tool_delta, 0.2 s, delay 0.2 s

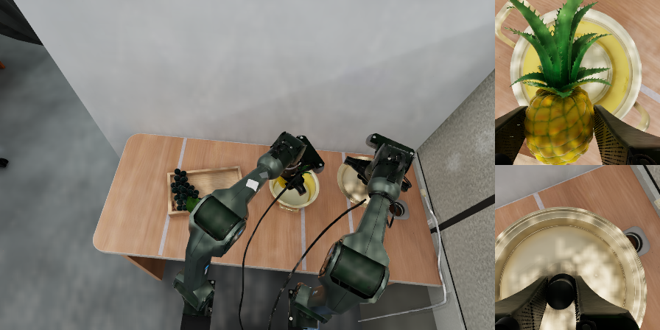R 366 733 389, 18 93 32, 87 0 -50, 22. L 144 798 422, 13 98 15, 47 7 -88, 56. Camera 931, 2 86 50, 100 -3 0

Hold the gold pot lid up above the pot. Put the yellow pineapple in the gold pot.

R500500500500500500483 L497512555495486499484
